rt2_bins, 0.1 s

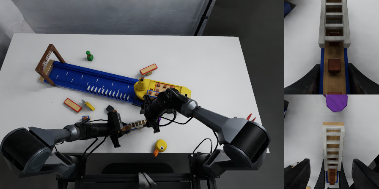R 187 -30 102, -9 34 -94, -97 -25 0, 53. L 159 62 24, 17 -69 -71, -97 -26 1, 31. Camera -6 2 851, 38 -2 -92, -1 -100 2

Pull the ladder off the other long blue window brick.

0 128 128 128 128 128 128 119 128 128 128 128 128 128 255
